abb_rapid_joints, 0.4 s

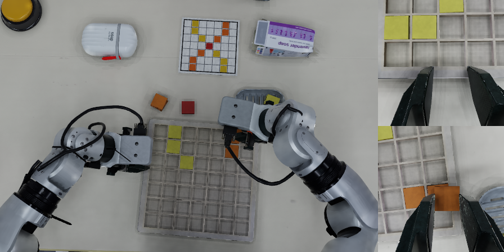R joints -47 -38 36 -5 -3 58 70, 286 -75 36, 5 46 -88, 98 -21 -5, 25. L joints -35 58 -41 -4 -12 15 -65, 236 103 18, -6 -59 -80, -100 10 0, 34. Camera 141 3 864, 18 2 -98, -1 -100 -2
T_ROB_R: MoveAbsJ [-47.0,-38.3,36.5,-4.6,-3.4,57.5,69.7], vmax, fine, tool0;
T_ROB_R: g_MoveTo 24.5;
T_ROB_L: MoveAbsJ [-34.9,57.8,-40.6,-4.2,-12.1,15.2,-64.6], vmax, fine, tool0;
T_ROB_L: g_MoveTo 33.7;

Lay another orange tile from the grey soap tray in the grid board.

T_ROB_R: MoveAbsJ [-39.9,-36.4,39.2,-27.5,-3.1,70.9,67.6], vmax, fine, tool0;
T_ROB_R: g_MoveTo 17.5;
T_ROB_L: MoveAbsJ [-34.7,57.8,-41.1,-4.5,-11.4,16.1,-64.0], vmax, fine, tool0;
